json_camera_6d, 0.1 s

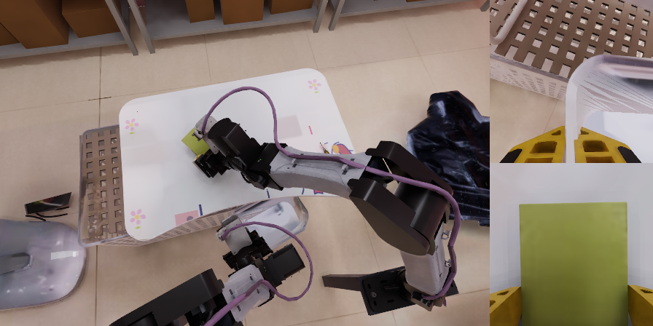R -88 -39 750, -56 -20 80, 64 -72 27, 73. L -15 185 760, -26 -35 90, 84 -54 3, 2. Camera 714, 0 -36 -93
{"right": {"position": [-0.088, -0.039, 0.750], "rotation": [-0.522, -0.667, -0.532, 0.642, -0.717, 0.270], "gripper": 0.073}, "left": {"position": [-0.015, 0.185, 0.760], "rotation": [-0.478, -0.764, -0.434, 0.840, -0.541, 0.028], "gripper": 0.002}}

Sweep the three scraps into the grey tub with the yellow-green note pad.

{"right": {"position": [-0.067, -0.020, 0.751], "rotation": [-0.524, -0.666, -0.531, 0.640, -0.719, 0.271], "gripper": 0.032}, "left": {"position": [-0.015, 0.185, 0.759], "rotation": [-0.477, -0.764, -0.435, 0.841, -0.541, 0.028], "gripper": 0.000}}
